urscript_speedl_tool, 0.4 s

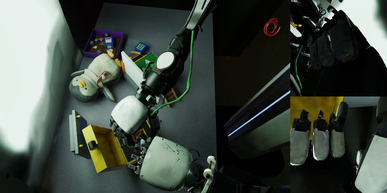R -7 576 148, 36 61 -70, 89 0 45, 54, tips 40 112 71, 44 33 77, 24 75 5, 38 73 -10, 51 70 -25. L 26 489 98, -6 67 74, -93 -31 21, 35, tips 34 -99 76, 37 -39 78, 22 -73 12, 37 -72 -1, 51 -71 -14. Camera 678, 0 89 46, 100 0 0

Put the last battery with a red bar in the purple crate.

speedl(in_tool([0.033, 0.000, 0.043, 0.01, 0.01, 0.00]), a=5) # right
rq_move(97) # right
set_thumb([0.000, 0.000, 0.000]) # right
set_index([0.000, 0.000, 0.000]) # right
set_middle([0.000, 0.000, 0.000]) # right
set_ring([0.000, 0.000, 0.000]) # right
set_little([0.000, 0.000, 0.000]) # right
speedl(in_tool([0.000, 0.000, 0.000, 0.00, 0.00, 0.00]), a=5) # left
rq_move(147) # left
set_thumb([0.000, 0.000, 0.000]) # left
set_index([0.000, 0.000, 0.000]) # left
set_middle([0.000, 0.000, 0.000]) # left
set_ring([0.000, 0.000, 0.000]) # left
set_little([0.000, 0.000, 0.000]) # left
